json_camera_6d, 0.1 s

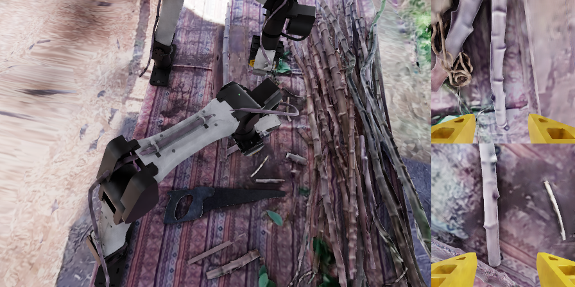R 91 -11 667, 21 27 94, 46 82 -33, 46. L 159 -267 771, -3 44 90, -98 -20 7, 40. Camera 729, 0 -36 -93
{"right": {"position": [0.091, -0.011, 0.667], "rotation": [0.865, -0.500, -0.047, 0.459, 0.824, -0.332], "gripper": 0.046}, "left": {"position": [0.159, -0.267, 0.771], "rotation": [-0.215, 0.873, -0.438, -0.976, -0.205, 0.071], "gripper": 0.040}}

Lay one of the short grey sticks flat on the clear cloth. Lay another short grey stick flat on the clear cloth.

{"right": {"position": [0.093, -0.027, 0.673], "rotation": [0.851, -0.523, -0.052, 0.481, 0.815, -0.322], "gripper": 0.046}, "left": {"position": [0.159, -0.266, 0.771], "rotation": [-0.214, 0.873, -0.438, -0.976, -0.204, 0.070], "gripper": 0.040}}
